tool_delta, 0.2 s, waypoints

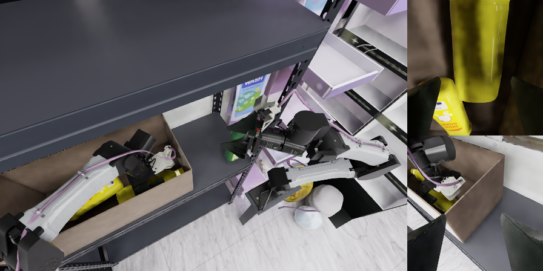R 70 467 304, -94 6 35, 35 13 93, 68. L -229 696 245, 12 99 12, 48 5 -87, 87. Camera 800, 0 84 55, 100 0 0

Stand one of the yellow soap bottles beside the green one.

R494467492528503489501 L499506509497498502500
